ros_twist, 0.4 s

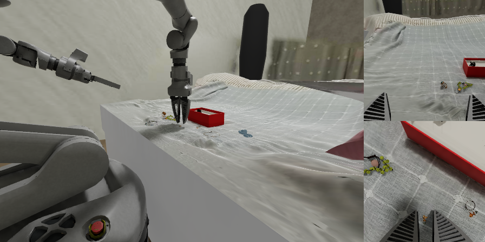R 555 0 29, 6 4 -100, 48 -88 0, 22. L 337 273 180, 92 2 -38, 1 -100 -4, 119. Camera 119 -655 221, 54 81 -24, 83 -56 0

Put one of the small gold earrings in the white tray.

right_twist: {linear: {x: 0.002, y: -0.001, z: -0.015}, angular: {x: 0.00, y: 0.00, z: 0.00}}
right_gripper: {position: 0.022}
left_twist: {linear: {x: 0.000, y: 0.000, z: 0.000}, angular: {x: 0.00, y: 0.00, z: 0.00}}
left_gripper: {position: 0.119}
